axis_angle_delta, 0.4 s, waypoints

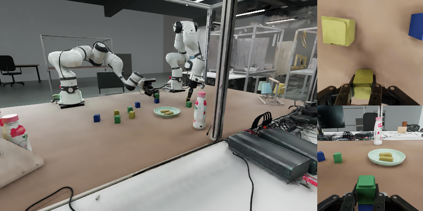R 295 84 57, 96 1 -29, 1 -100 0, 32. L 414 332 19, -15 -15 -98, 69 -72 0, 32. Camera 1441 -610 386, -81 51 -29, 53 85 0

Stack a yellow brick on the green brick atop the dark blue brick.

right position: 0.0 0.0 -0.5; rotation: -0.06 0.87 0.49 0.1; gripper: 0.0
left position: -0.5 -0.8 5.9; rotation: -0.16 0.10 -0.98 5.4; gripper: 0.0
